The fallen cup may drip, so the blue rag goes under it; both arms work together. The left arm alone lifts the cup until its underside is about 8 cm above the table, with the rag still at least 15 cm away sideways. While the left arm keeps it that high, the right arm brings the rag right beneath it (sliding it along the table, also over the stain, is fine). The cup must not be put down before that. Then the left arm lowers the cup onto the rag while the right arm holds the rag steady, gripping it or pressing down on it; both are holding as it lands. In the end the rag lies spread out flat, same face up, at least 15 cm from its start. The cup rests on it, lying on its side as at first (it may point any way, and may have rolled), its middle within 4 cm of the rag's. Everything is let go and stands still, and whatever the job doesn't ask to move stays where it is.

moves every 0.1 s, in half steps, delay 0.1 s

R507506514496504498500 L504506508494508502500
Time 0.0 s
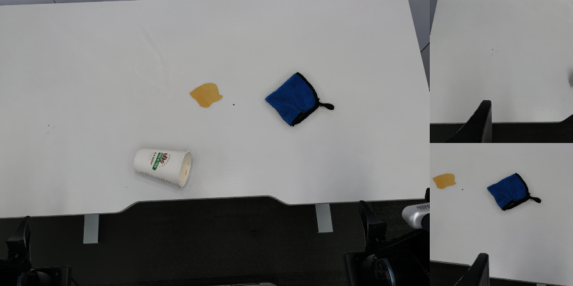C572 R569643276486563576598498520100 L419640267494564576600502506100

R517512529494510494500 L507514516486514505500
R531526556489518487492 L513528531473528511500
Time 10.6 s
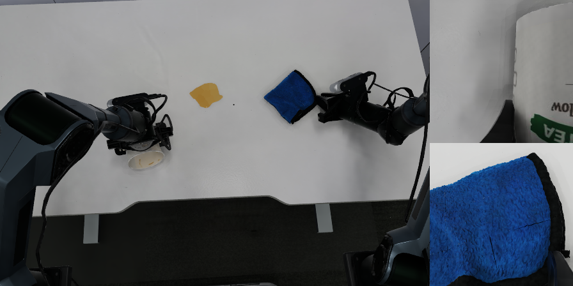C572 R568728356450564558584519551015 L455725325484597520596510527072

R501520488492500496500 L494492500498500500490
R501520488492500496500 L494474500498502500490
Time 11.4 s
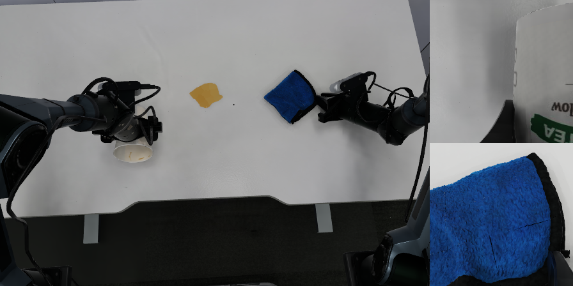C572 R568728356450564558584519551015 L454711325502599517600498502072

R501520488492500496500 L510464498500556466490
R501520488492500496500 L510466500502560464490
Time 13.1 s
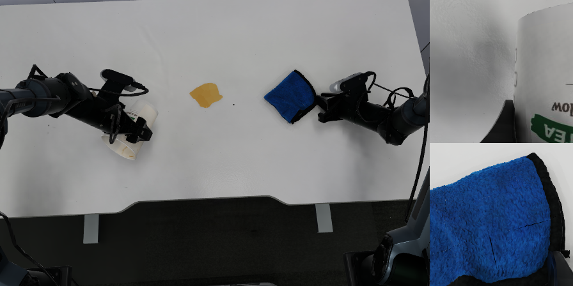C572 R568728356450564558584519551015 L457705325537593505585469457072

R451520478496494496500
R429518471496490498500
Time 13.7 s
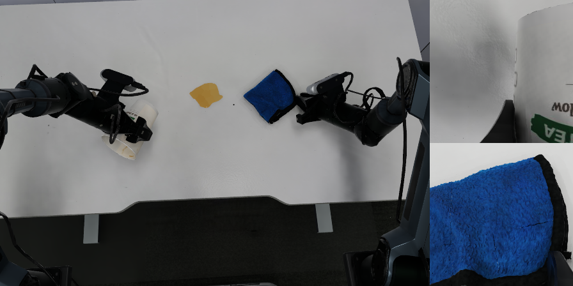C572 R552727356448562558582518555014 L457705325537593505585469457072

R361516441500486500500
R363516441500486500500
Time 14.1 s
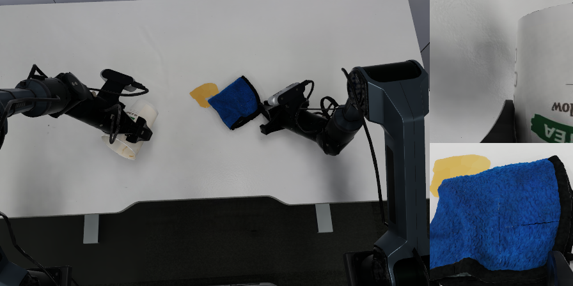C572 R528727350442558557577517561014 L457705325537593505585469457072

R371514440500488502500
R373512442500490502500
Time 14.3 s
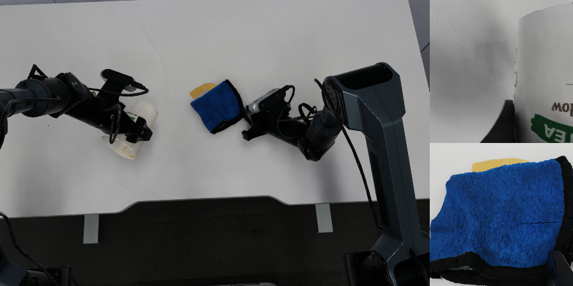C572 R517727346439557556575518564014 L457705325537593505585469457072

R373514442500490500500
R373514444500492500500
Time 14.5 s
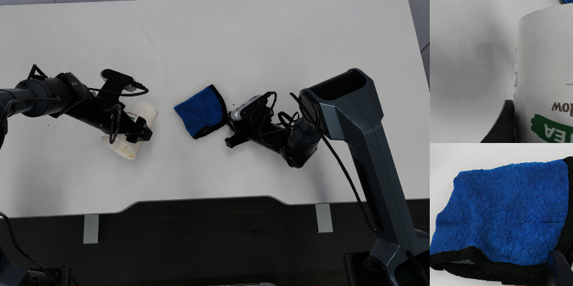C572 R509727343437556555573518566014 L457705325537593505585469457072

R373512444500492502500
R376512444500494502500
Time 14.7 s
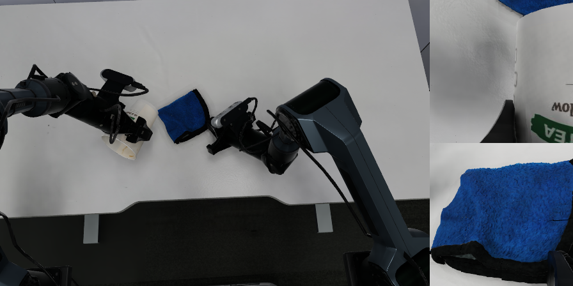C572 R495727339435553554571517569014 L457705325537593505585469457072

R386514447500496500500
R394512451500496500500
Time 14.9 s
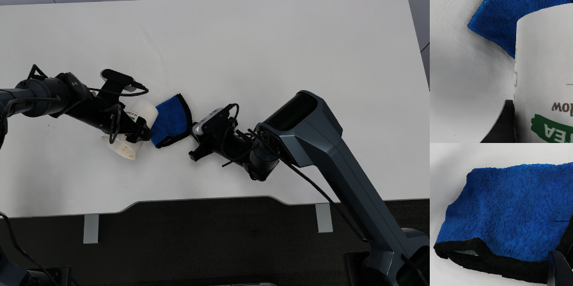C572 R484727335433551553569517570014 L457705325537593505585469457072

R414512458
R430514463498498498500
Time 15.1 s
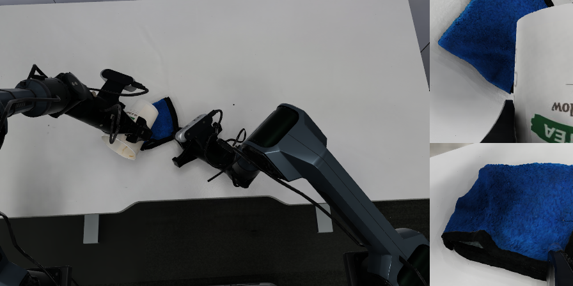C572 R477727332432550553568517571014 L457705325537593505585469457072

R453514470
R469514477
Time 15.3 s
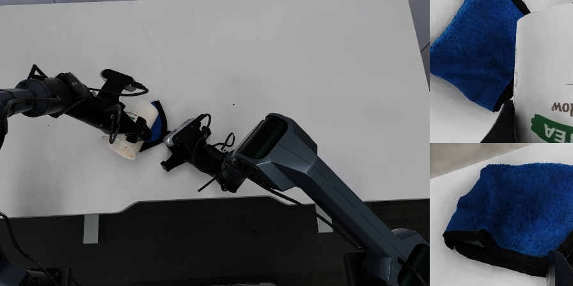C572 R470727330431549553568518571014 L457705325537593505585469457072

R487514481498498494500
R495512486498498494500
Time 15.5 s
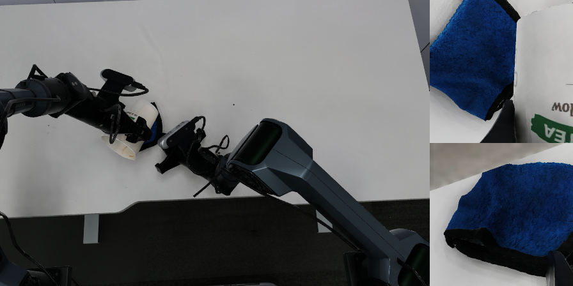C572 R467728329431549554568518571014 L457705325537593505585469457072

R499512488498496494500
R501512488498496496500
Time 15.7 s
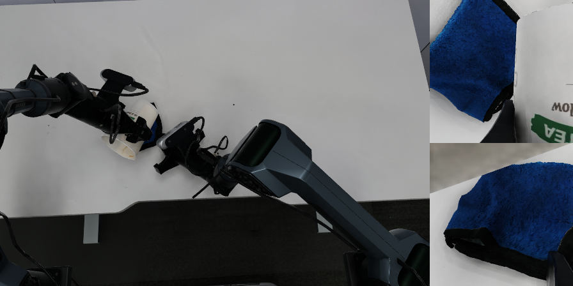C572 R467728329431549554568518571014 L457705325537593505585469457072

R501512488498496496500
R501512488498496496500
R501512488498496496500
R501510488
R500510490
R500510490
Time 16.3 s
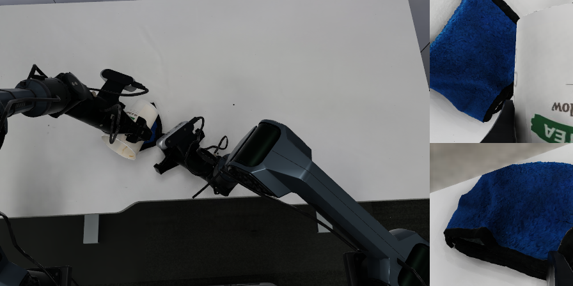C572 R467728328431549554568518571014 L457705325537593505585469457072

R500508492
R500508492
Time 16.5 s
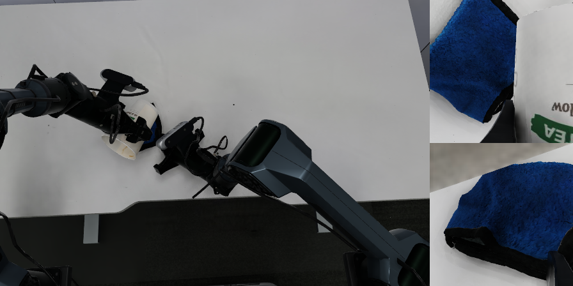C572 R466728328431549554568518571014 L457705325537593505585469457072

R502508494
R502506496
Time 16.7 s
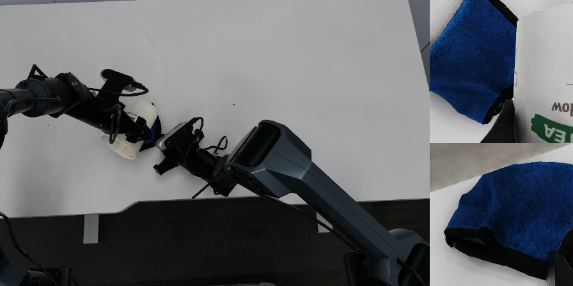C572 R466728328431549553568518572014 L457705325537593505585469457072

R502506496
R502504498
R502504498
R502504498
R502504498
R502504498
R502504498
R502504498 L493506512
R502504498 L487510525
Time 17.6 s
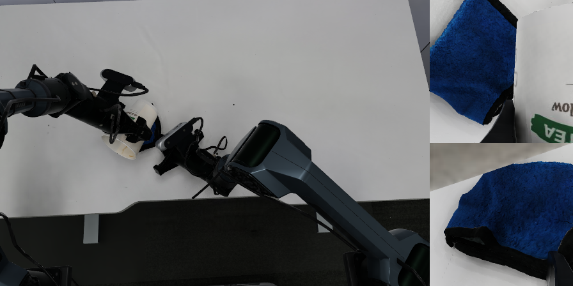C572 R466728328431549553567518572014 L457705325537593505585469457072

R502504498 L483532529
L481558523
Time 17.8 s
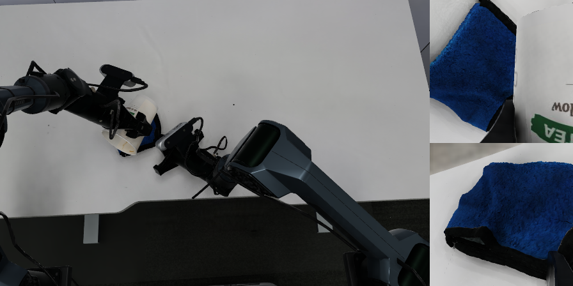C572 R466728328431549553567518572014 L457704328538592507585469457072

R502504498 L486578509
R502504498 L492584504
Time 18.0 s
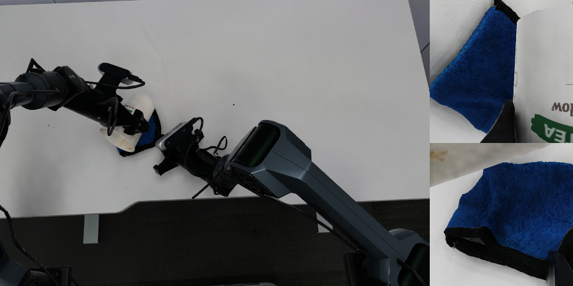C572 R466728328431549553567518572014 L455707330538592507585469457072

R502504498 L494574502
R502504498 L494564502
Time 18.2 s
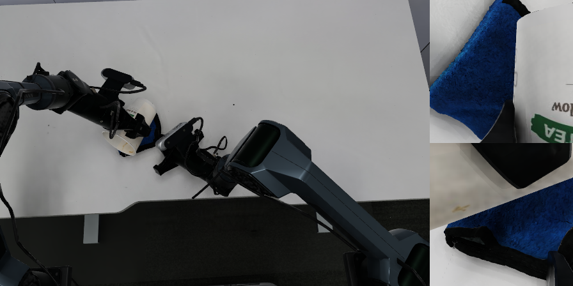C572 R466728328431549553567518572014 L454715330538592504584467457072

R502504498 L494550502
R502504498 L496540500
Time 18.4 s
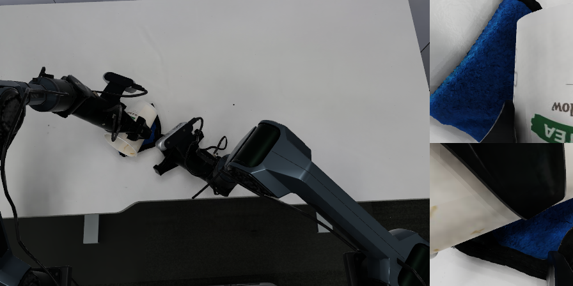C572 R466728328431549553567518572014 L454718331538592505584468457072

R502504498 L496532500
R502504498 L494528500
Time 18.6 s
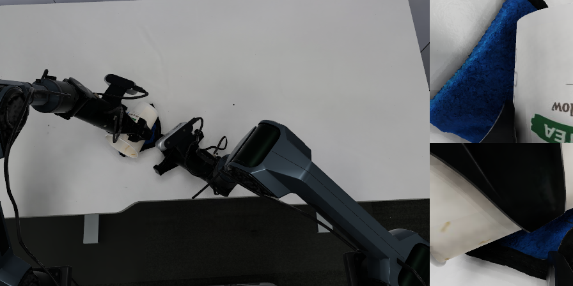C572 R466728328431549553567518572014 L454720331538592505584468457072

R502504498 L492526498
R502504498 L492526496
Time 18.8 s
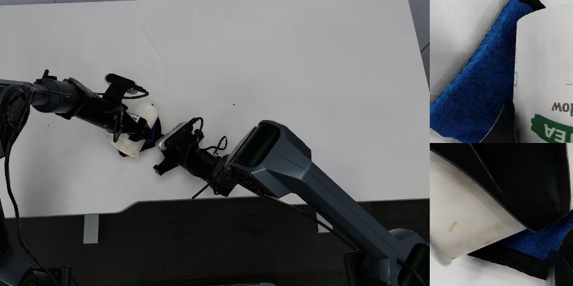C572 R466728328431549553567518572014 L455721331539592506584467457072

L492524494
L492524494
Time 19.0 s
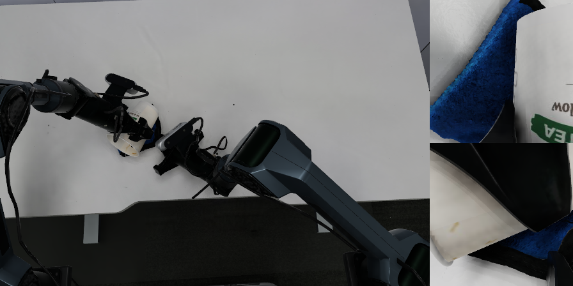C572 R466728328431549553567518572014 L455721332539592506584467457072

L492524492
R502504498 L492524492
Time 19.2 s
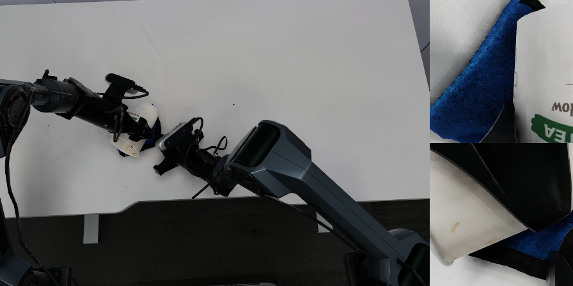C572 R466728328431549553567518572014 L455721332539592506584467457072

L494522492
R502504498 L494520492
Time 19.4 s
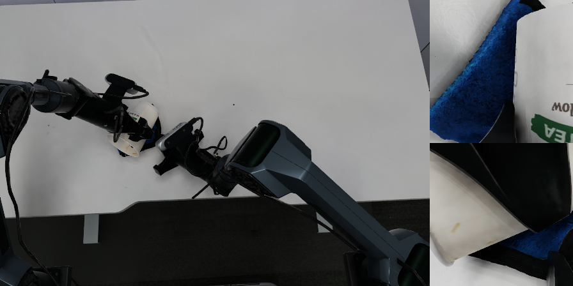C572 R466728328431549553567518572014 L455721332539592506584467456072

R500492502 L492520492
R500484508 L494520492
R502474506 L494520492
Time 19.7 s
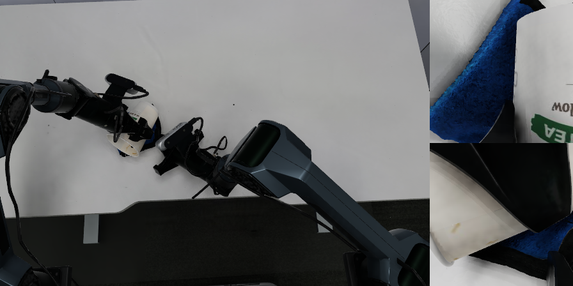C572 R466728328431549553567518572014 L455721332539592506584467456072

R504462504 L492520492
R508446498502500502506 L494520492
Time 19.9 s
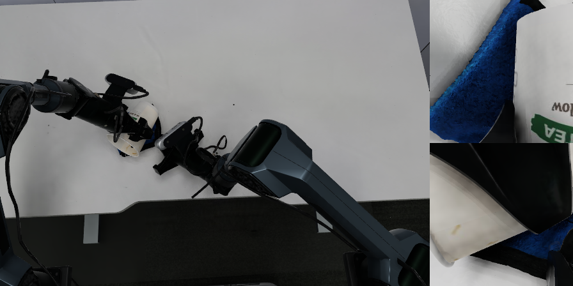C572 R466728328432551552567517572014 L455721332539592506584467456072

R514436495502500504506 L494520492
R527406485502498504518 L496510496500500502490
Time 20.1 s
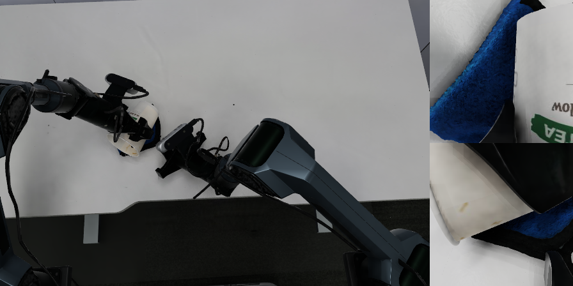C572 R468728325433555550567517572017 L455721332539592506584467456072

R531376481502496504516 L500500498500500500490
R537362476500492504528 L500498498500500500520
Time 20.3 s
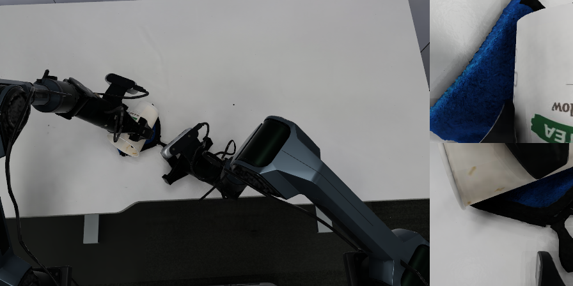C572 R472728321435560546566516573028 L455721332539592506584467456072

R543366470498490502521 L498496498500500500520
R543384472496492502525 L492486498500500502514
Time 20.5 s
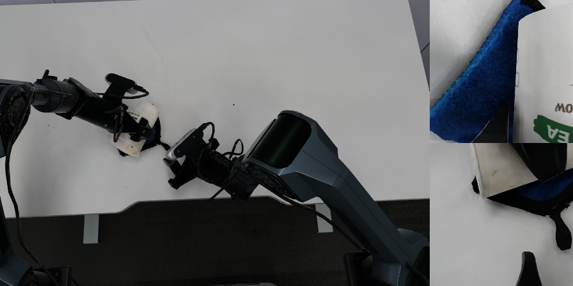C572 R478718314435564541563515577051 L455721332539592506584467456084

R541398478496494502517 L488476497
R528414493498498506515 L478440493502500502505
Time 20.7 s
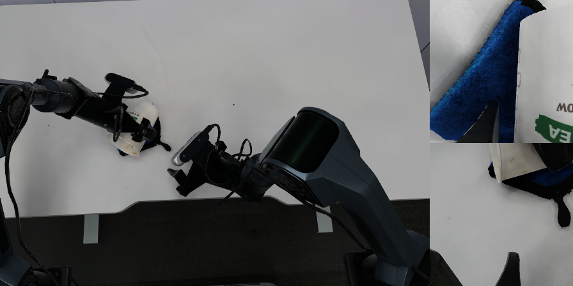C572 R482712309436569535559515579068 L454720332539592507584468457091

R516424505500500508508 L471412485504500502505
R501438518503504512500 L471392477508500504505
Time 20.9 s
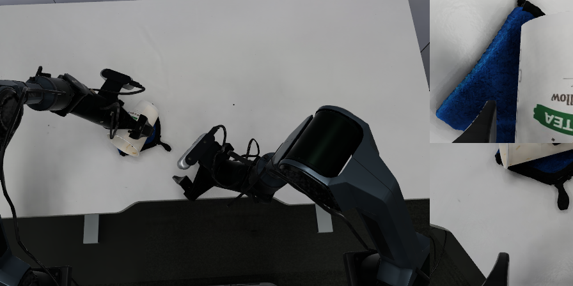C572 R485709306437571531557515581076 L453717333538592508585469457094

R493446526505508516500 L473388475512498507500
R487450531507510518500 L483408473512498507500
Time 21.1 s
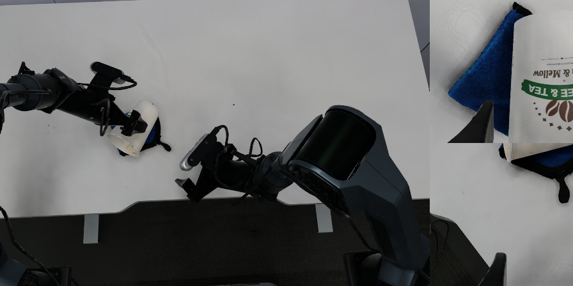C572 R487708304438573529556515582079 L450708333537592511585471456097

R484450533507510518500 L489428475512498507500
R482448535509510518500 L495462480506500504500
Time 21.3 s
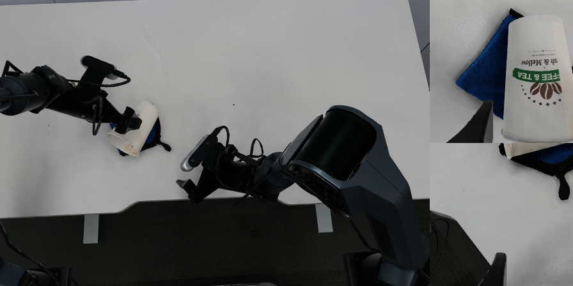C572 R488708304438573528556515582079 L449699332536592516586475455098

R482448535509510518500 L499484486
R485458529507508516500 L500496490
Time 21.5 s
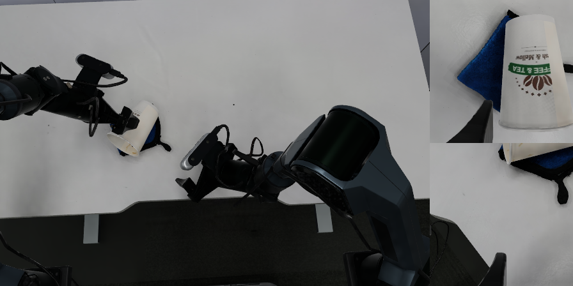C572 R487706305437572530556515581079 L448694330535592519586476455098

R491472522503506512500 L500500490
R495486512502504506500 L500500490
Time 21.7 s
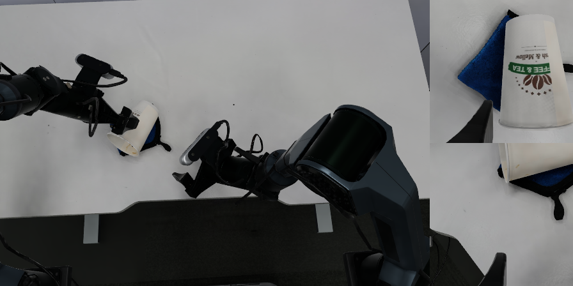C572 R486703307435569532557516581079 L448694330535592519586477455098

R498494506 L500498490
L500498494
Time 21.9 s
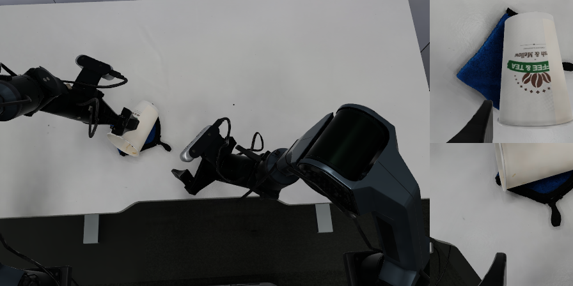C572 R486702308434567533558517580079 L448694330535592518586477455098

hold
hold
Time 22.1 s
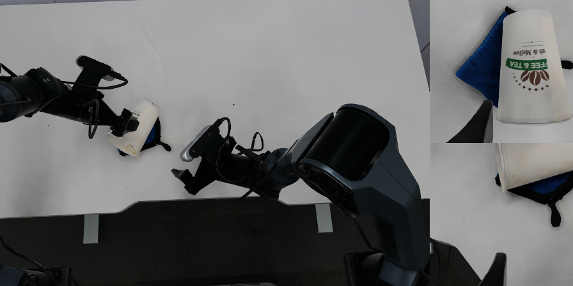C572 R486702308434567533558517580079 L448694329534592518586477455098

hold
hold
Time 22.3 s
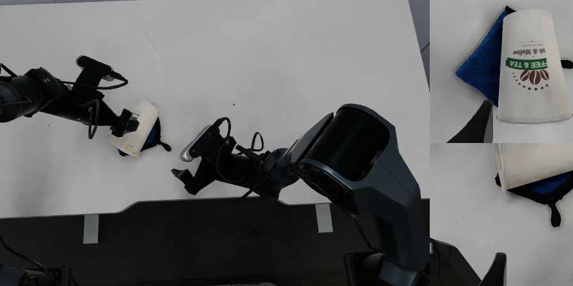C572 R486702308434567533558517580079 L448694329534592518586477455098

hold
hold
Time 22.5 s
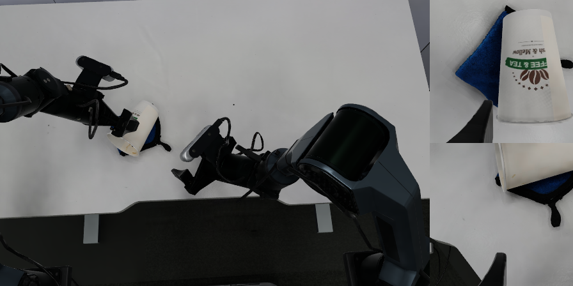C572 R486702308434567533558517580079 L448694329534592518586477455098

hold
hold
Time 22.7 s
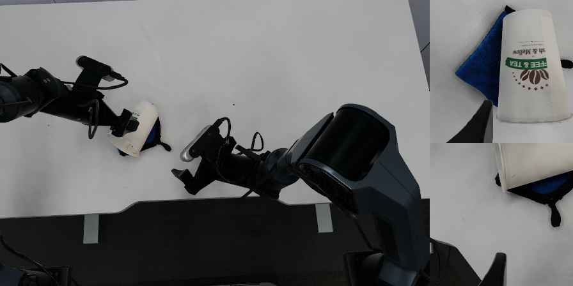C572 R486702308434567533558517580079 L448694329534592518586477455098

hold
hold
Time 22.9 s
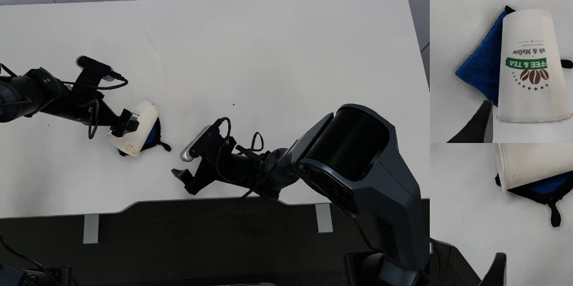C572 R486702308434567533558517580079 L448694329534592518586477455098

hold
hold
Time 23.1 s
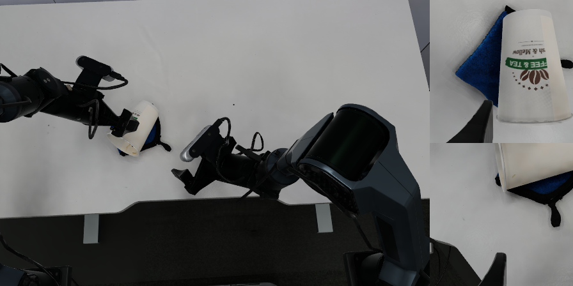C572 R486702308434567533558517580079 L448694329534592518586477455098

hold
hold
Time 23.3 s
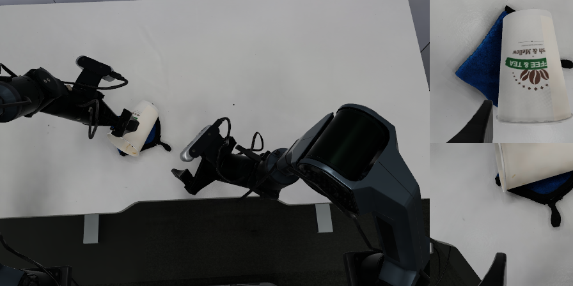C572 R486702308434567533558517580079 L448694329534592518586477455098

done
